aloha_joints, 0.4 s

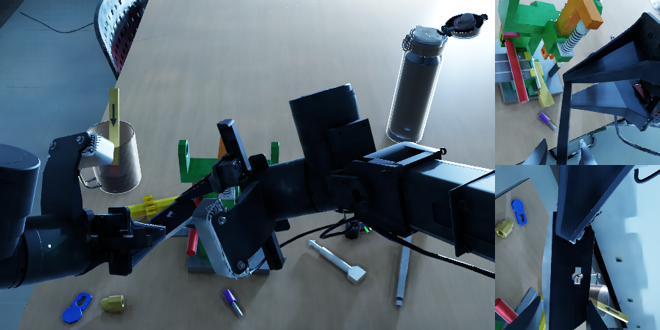R joints 30 99 72 -8 -44 -98, 344 38 185, 14 90 -42, 39 34 86, 28. L joints -34 67 48 -10 7 -26, 296 78 194, 64 -59 -50, -38 -80 47, 21. Camera -58 -41 600, 75 3 -65, 5 -100 0
[-0.596, 1.175, 0.837, -0.180, 0.129, -0.455, 0.25, 0.525, 1.720, 1.264, -0.131, -0.768, -1.707, 0.33]

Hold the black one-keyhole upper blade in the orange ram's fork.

[-0.599, 1.199, 0.840, -0.164, 0.128, -0.458, 0.00, 0.525, 1.720, 1.264, -0.131, -0.768, -1.707, 0.00]
